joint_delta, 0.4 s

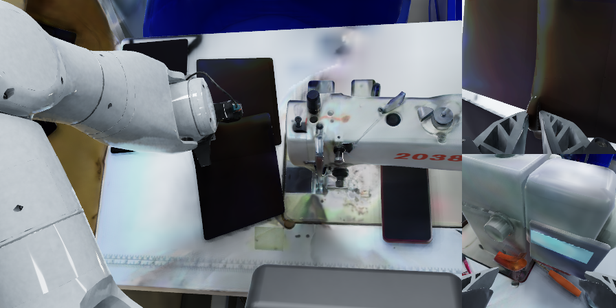R joints -131 -75 150 -123 9 28 71, 259 -403 168, 75 32 -58, 40 -92 2, 79. L joints -31 -66 80 -105 -82 19 9, 459 266 61, 40 10 -91, -88 -22 -41, 9. Camera 3 -1 941, 40 21 -89, 10 -98 -19

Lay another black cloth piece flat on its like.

L603433481764547434335491
